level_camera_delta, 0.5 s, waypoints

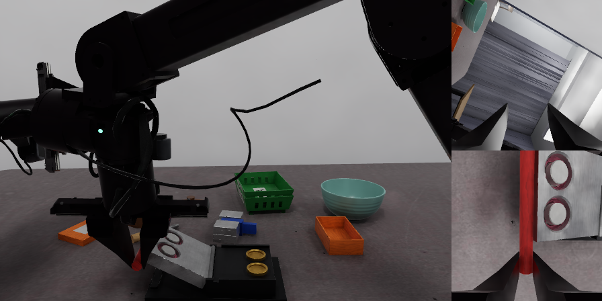R -106 239 432, 0 97 25, 100 1 -2, 12. L -194 81 605, 96 -7 26, -18 -88 43, 38. Camera 307, 0 23 97, 100 0 0

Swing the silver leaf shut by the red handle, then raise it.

R494525501501500499488 L500500500500500500501
